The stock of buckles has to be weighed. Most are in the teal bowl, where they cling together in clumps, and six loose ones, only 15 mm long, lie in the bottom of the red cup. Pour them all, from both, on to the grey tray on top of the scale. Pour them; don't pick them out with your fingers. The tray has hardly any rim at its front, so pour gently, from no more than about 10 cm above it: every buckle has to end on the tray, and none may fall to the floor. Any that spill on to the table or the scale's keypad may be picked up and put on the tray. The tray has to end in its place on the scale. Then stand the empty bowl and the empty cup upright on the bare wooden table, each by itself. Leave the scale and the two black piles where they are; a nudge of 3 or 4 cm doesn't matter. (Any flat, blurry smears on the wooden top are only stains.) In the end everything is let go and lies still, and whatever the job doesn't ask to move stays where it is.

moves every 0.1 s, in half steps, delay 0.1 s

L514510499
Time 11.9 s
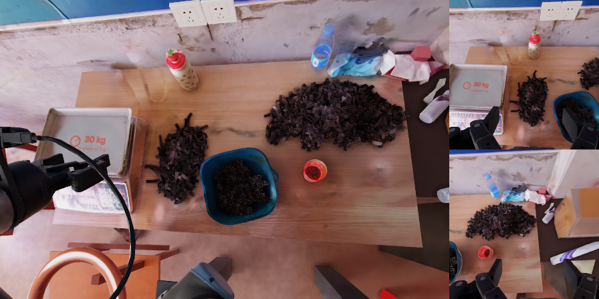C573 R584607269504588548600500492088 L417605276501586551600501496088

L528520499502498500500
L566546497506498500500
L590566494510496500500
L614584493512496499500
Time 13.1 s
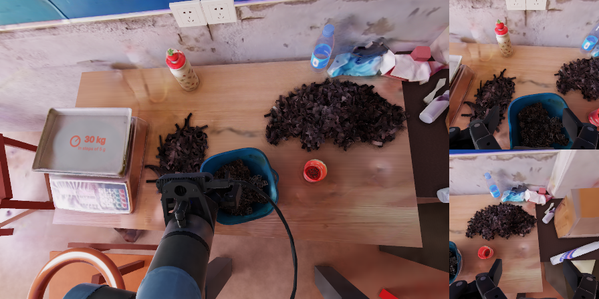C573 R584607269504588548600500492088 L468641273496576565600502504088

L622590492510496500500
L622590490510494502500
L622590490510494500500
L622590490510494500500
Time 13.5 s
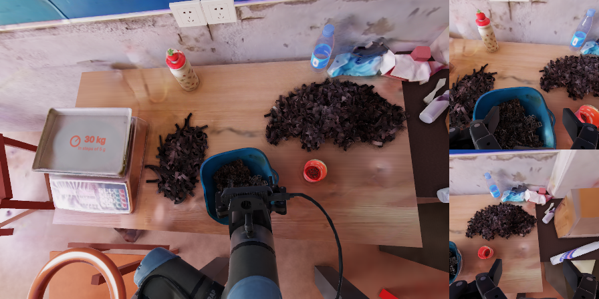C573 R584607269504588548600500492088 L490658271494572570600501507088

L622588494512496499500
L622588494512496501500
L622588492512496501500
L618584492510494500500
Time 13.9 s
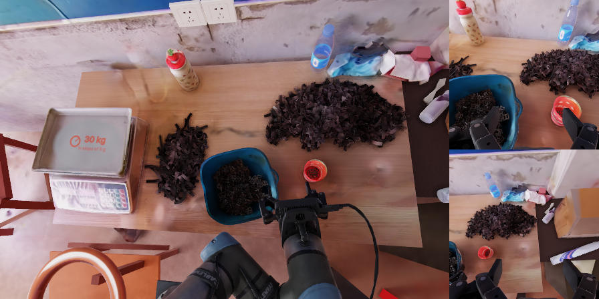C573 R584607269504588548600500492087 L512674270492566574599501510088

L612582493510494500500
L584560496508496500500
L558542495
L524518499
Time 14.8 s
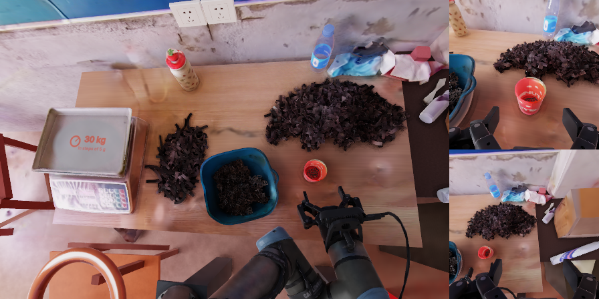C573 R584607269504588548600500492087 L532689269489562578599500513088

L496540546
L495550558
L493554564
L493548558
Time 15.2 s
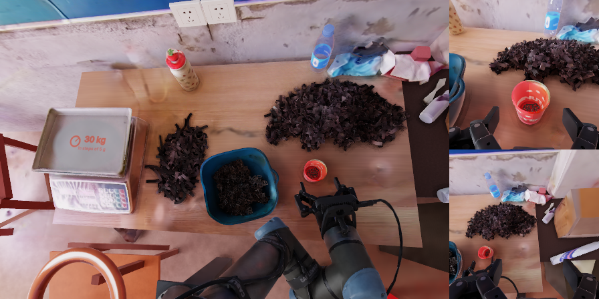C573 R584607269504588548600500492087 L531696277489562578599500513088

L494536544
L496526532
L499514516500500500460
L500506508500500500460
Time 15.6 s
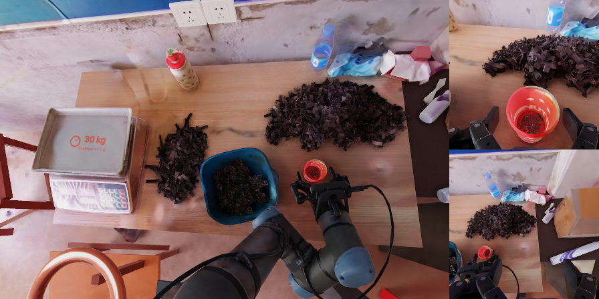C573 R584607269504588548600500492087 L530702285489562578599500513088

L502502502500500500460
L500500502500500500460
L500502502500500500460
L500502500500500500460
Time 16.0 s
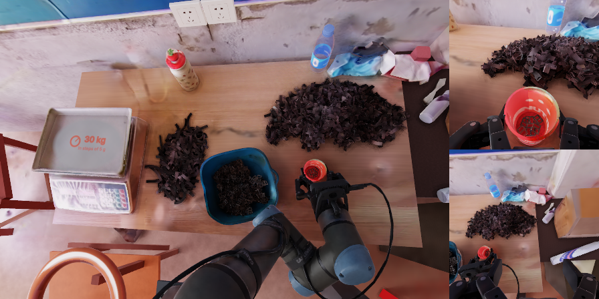C573 R584607269504588548600500492087 L530702285489562578599500513061

L500502500500500500460
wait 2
L500484500
L500466500
L502420500
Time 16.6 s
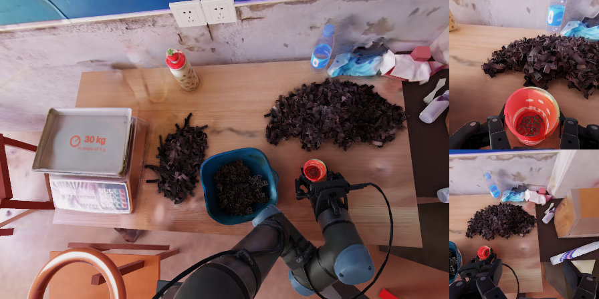C573 R584607269504588548600500492087 L530700285489562578599501513061

L502386500
L476366503498510500490
L450372506496520504490
L400414513490538508490
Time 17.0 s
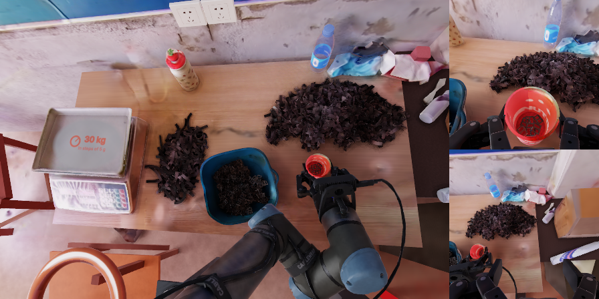C573 R584607269504588548600500492087 L528682285492562578599501510061

L377452516489548513490
L355480519487556515490
L357482517487556515490
L355484517485556513490
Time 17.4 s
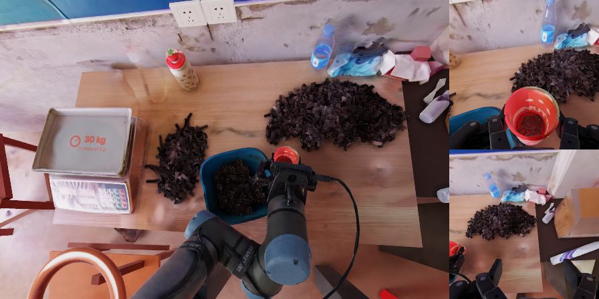C573 R584607269504588548600500492087 L506673288509569572597509479061

L355484517485556513490
L355484517487556515490
L355484517487556515490
L355486517487556515490
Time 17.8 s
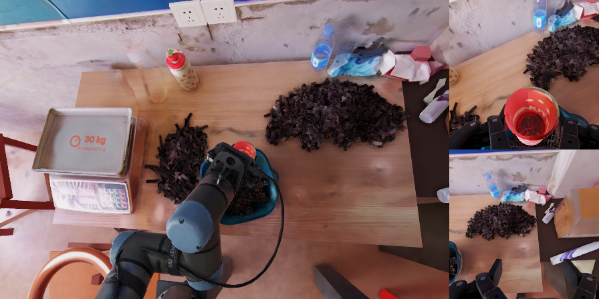C573 R584607269504588548600500492087 L479671291527577558583513445061

L355482519487556513490
L355484517487558515490
L353484517487558515490
L353486517485556515490
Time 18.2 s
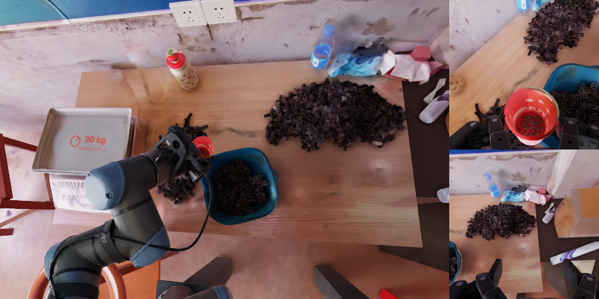C573 R584607269504588548600500492087 L453668294537584539557512418061

L353486517485556515490
L353486517485556515490
L351486517487556515490
L351490523487550519490
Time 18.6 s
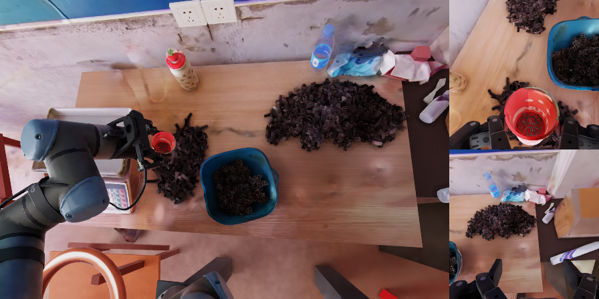C573 R584607269504588548600500492087 L426666298539591516523507403061

L353494527487546523490
L356500541489534531490
L358504551494524536490
L363510565498510544490
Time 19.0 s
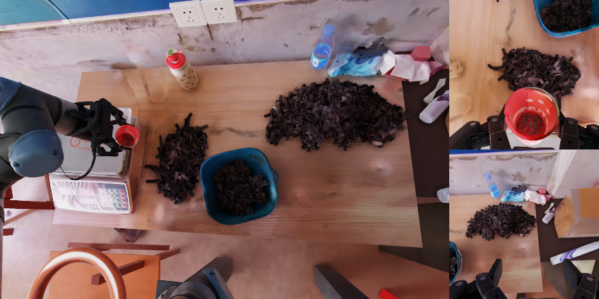C573 R584607269504588548600500492087 L399665304526596500496501400061

L367512570502506548490
L373512572504500550490
L379512568504500548490
L410508552502500536490
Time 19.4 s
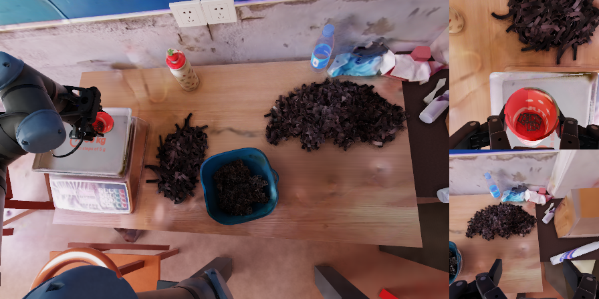C573 R584607269504588548600500492087 L372667317493600501492500400061

L440506537501500524490
L475500517500500510490
L488500507
hold
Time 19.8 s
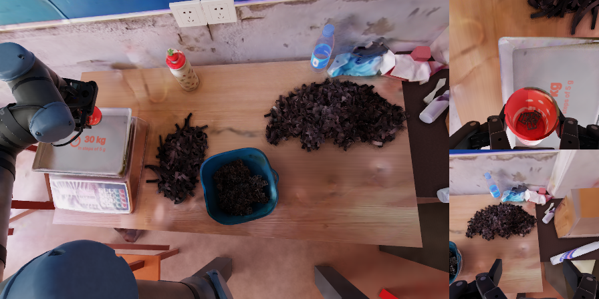C573 R584607269504588548600500492087 L364668322483599501492500400061

hold
hold
L498504498501500512490
L496508496503500524490
L496512492504500542490
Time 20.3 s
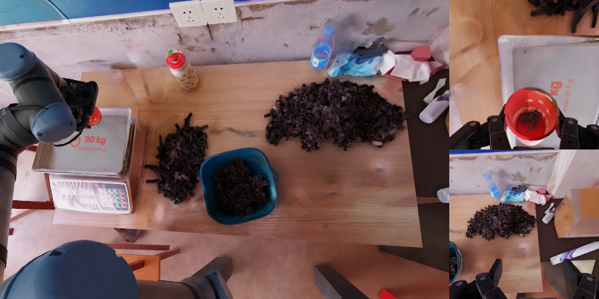C573 R584607269504588548600500492087 L364669322479598501492500400061

L494512490504500552490
L496510490505500556490
L500506494504500552490
L504504498504500548490
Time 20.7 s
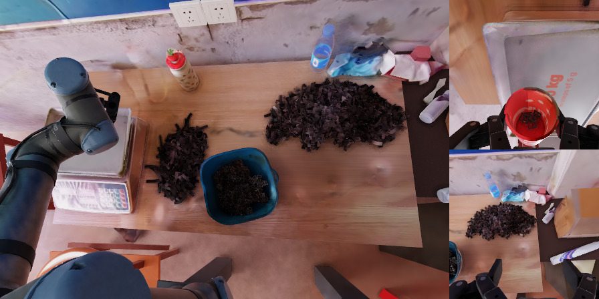C573 R584607269504588548600500492087 L362671320450586504492500400061

L506502500502500548490
L506500500502500540490
L506500498502500532490
L506498498503500524490
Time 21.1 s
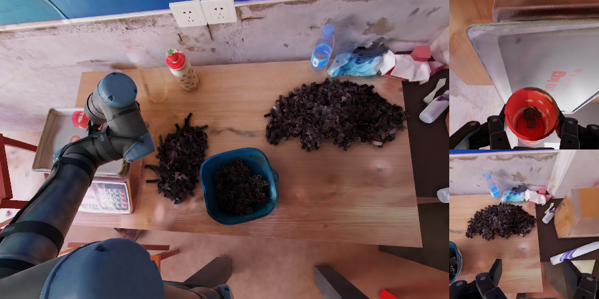C573 R584607269504588548600500492087 L363671320428569506492500400061

L508498498501500524490
L508496500501500524490
L508496500501500524490
L508494500503500524490
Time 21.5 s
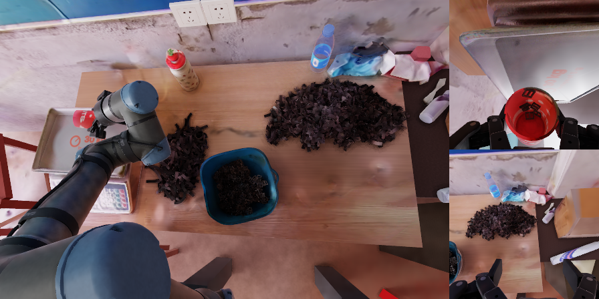C573 R584607269504588548600500492087 L364670320418557506492500400061

L508494500501500524490
L508496500501500520490
L506498498501500516490
L504500498500500510490
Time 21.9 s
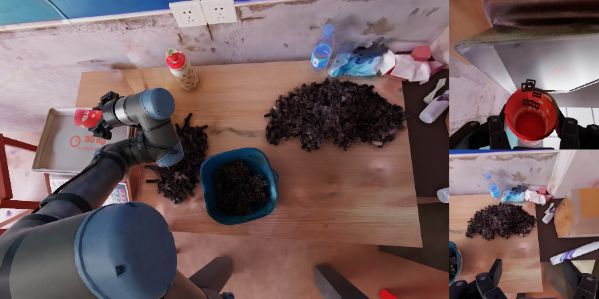C573 R584607269504588548600500492087 L365669320411545507493500400061

hold
hold
hold
hold
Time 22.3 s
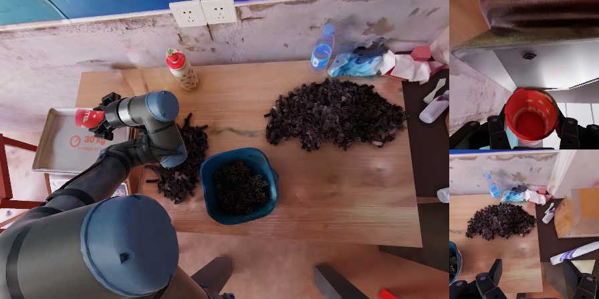C573 R584607269504588548600500492087 L366670320410542507493500400061

hold
hold
L504492500499500488490
L506488500499500476490
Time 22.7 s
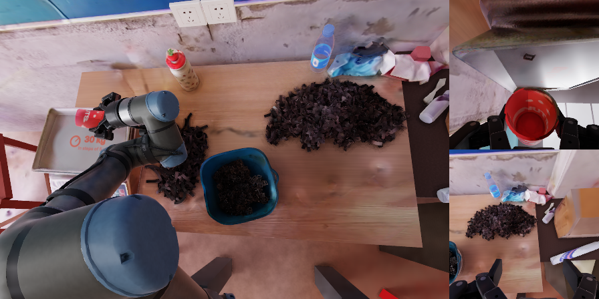C573 R584607269504588548600500492087 L366670320410543507492499400061

L516476497498500452490
L524470497497500436490
L540466494496500424490
L552474494496500424490
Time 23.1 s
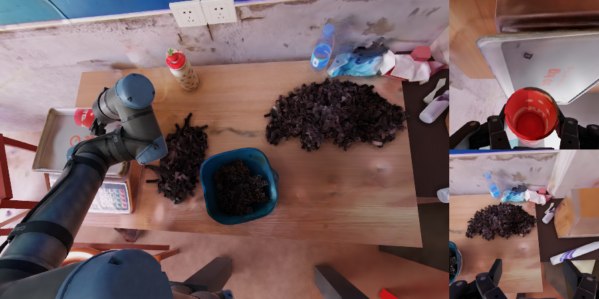C573 R584607269504588548600500492087 L370666319432573505492500400061

L570486493494500426490
L582490492494498426490
L594496489494498424490
L598496489496498424490
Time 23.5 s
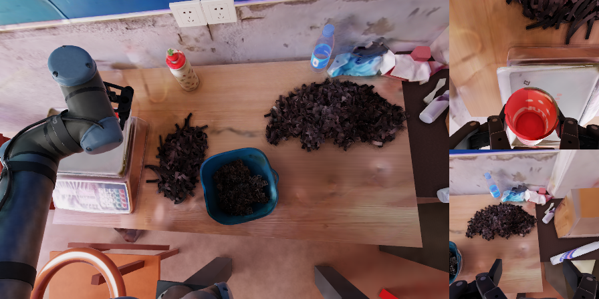C573 R584607269504588548600500492087 L383664318467594502492499400061

L606500495496498426490
L610504499498496426490
L625516510501490428490
L635528518501486430490
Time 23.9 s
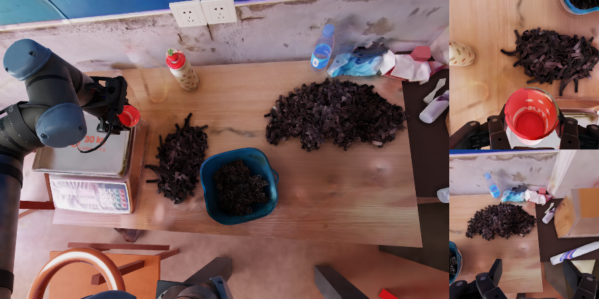C573 R584607269504588548600500492087 L405665317520598500495501400061

L642540533503480444490
L638550539504476456490
L636556546506474464490
L636556546504474464490
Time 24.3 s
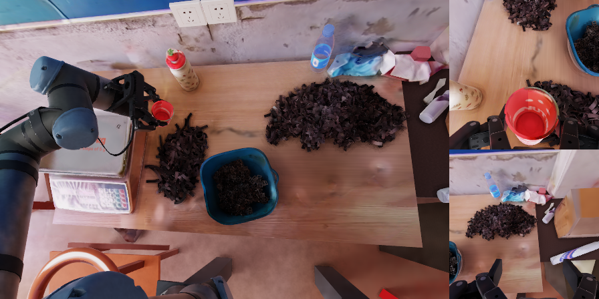C573 R584607269504588548600500492087 L428672323547588507508504400061

L636554546504474464490
L636554546504474464490
L634554546504474466490
L634554546504474466490
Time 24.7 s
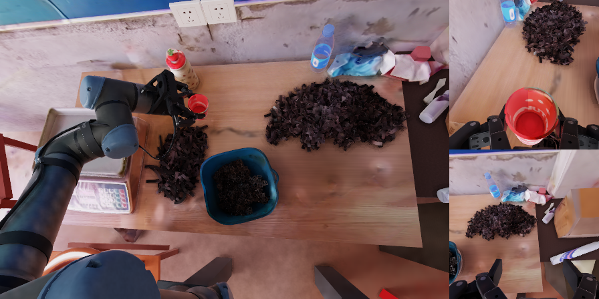C573 R584607269504588548600500492087 L452682332563575519525503403061

L612556537505478472490
L590558530503482476490
L547564516501490486490
L522568507500496494490
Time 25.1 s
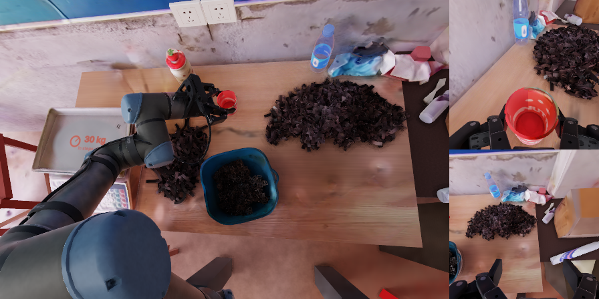C573 R584607269504588548600500492087 L472693338572563530538501407061

L502554500
L500536500
L500516500
L500508498
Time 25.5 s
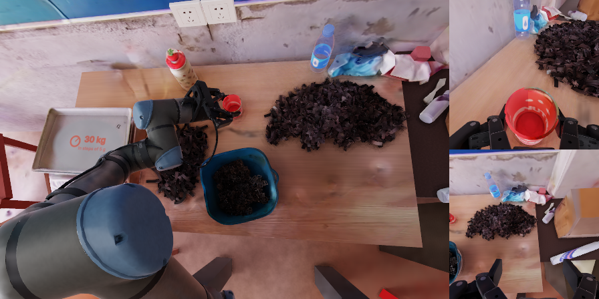C573 R584607269504588548600500492087 L473701339573562530538500408061

hold
hold
hold
L500500500500500500527
L500498500500500500527
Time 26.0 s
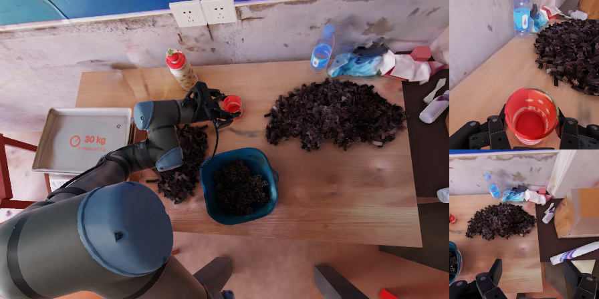C573 R584607269504588548600500492087 L473702339573562530538500408061

L498498498500500500527
L496496498500500500522
L486484495500500500510
L478472493
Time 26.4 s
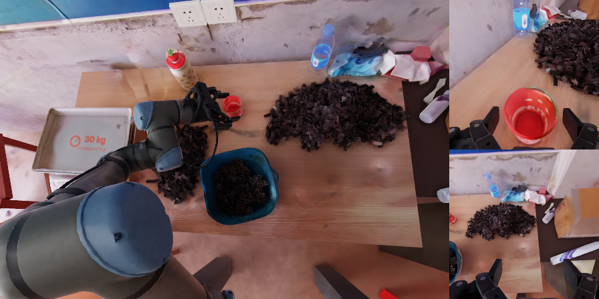C573 R584607269504588548600500492087 L473702338573562530538500408088

L459446484
L445430479
L449434480
L463452486
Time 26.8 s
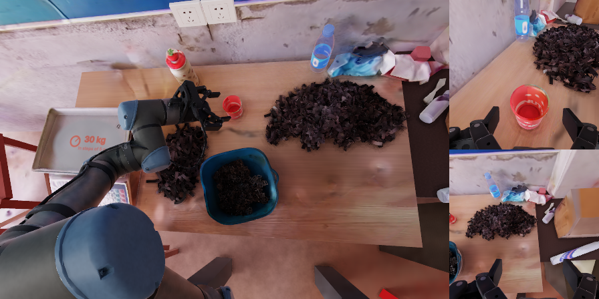C573 R584607269504588548600500492087 L465693335573562530538500408088

L484478493
L492488498
hold
hold
